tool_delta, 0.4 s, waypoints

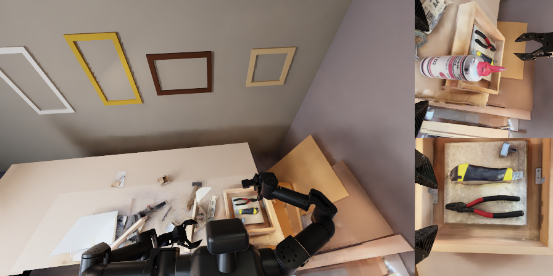R 326 1167 487, 4 100 0, -9 1 100, 56. L -58 1168 258, 86 42 30, 33 0 -94, 94. Camera 1336, -2 75 66, 100 2 0

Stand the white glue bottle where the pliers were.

done
